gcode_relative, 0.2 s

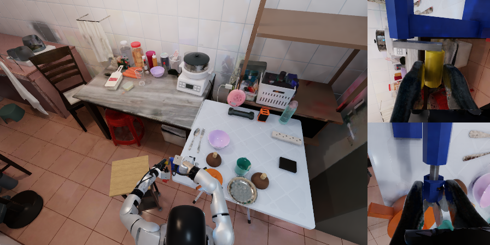R 378 -13 118, 37 -7 -93, 88 -30 37, 24. L 417 147 82, 84 -41 -36, -35 11 -93, 20. Camera -66 -7 1034, 65 4 -76, 4 -100 -2

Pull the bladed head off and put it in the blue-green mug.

T1 G91 G1 X0.0 Y0.0 Z0.0 A0.0 B0.0 C0.0 S0.0
T2 G91 G1 X-5.4 Y1.7 Z9.6 A0.0 B0.0 C0.0 S0.2
